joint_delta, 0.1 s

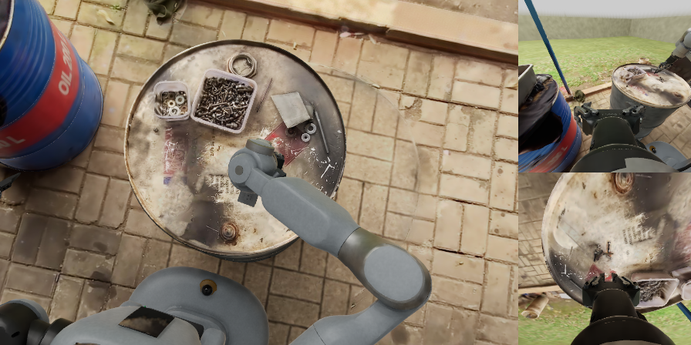R joints -144 -61 94 102 -22 10 -62, 530 -96 43, 37 0 -93, 3 100 1, 21. L joints 142 -53 -114 -121 -53 35 52, 299 466 185, 76 -31 -57, -37 -93 1, 102. Camera 237 -169 1327, 18 6 -98, 31 -95 0

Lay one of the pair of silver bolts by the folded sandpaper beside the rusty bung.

R503485522442669609444499
